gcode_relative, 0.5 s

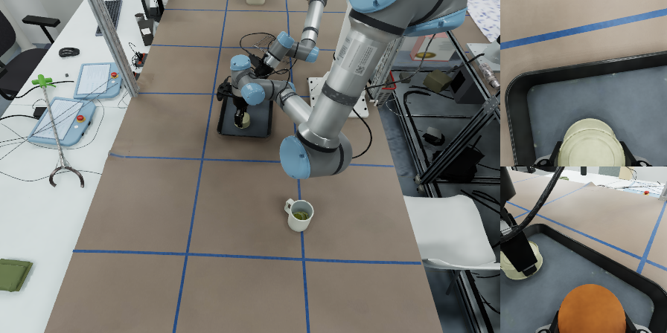R 432 23 33, 58 40 -71, 57 -82 0, 74. L 444 187 23, 0 0 -100, -22 -98 0, 73. Camera 374 1111 1008, 2 -56 -83, -100 -3 0

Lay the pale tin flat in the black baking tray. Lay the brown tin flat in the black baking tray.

T1 G91 G1 X-0.5 Y0.5 Z-0.5 A0.0 B0.0 C0.0 S49.7
T2 G91 G1 X0.0 Y-0.2 Z-0.5 A0.0 B0.0 C0.0 S49.6
